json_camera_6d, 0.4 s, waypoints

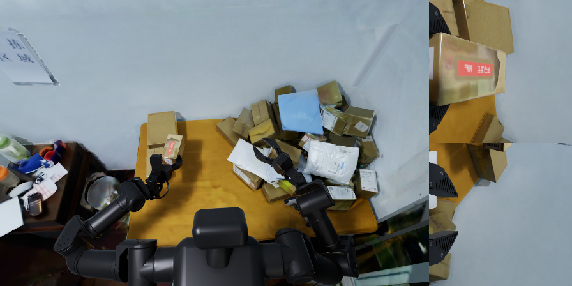R 210 7 1129, -52 -55 65, 74 -67 2, 52. L -219 67 1257, 13 -46 88, 99 12 -8, 77. Camera 1278, -1 -54 -84
{"right": {"position": [0.210, 0.007, 1.129], "rotation": [-0.426, -0.491, -0.760, 0.738, -0.675, 0.022], "gripper": 0.052}, "left": {"position": [-0.219, 0.067, 1.257], "rotation": [0.069, -0.880, -0.470, 0.989, 0.121, -0.082], "gripper": 0.077}}

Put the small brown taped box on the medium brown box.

{"right": {"position": [0.210, 0.007, 1.129], "rotation": [-0.426, -0.490, -0.760, 0.738, -0.675, 0.022], "gripper": 0.050}, "left": {"position": [-0.272, 0.082, 1.251], "rotation": [-0.027, -0.886, -0.464, 0.999, -0.033, 0.006], "gripper": 0.036}}
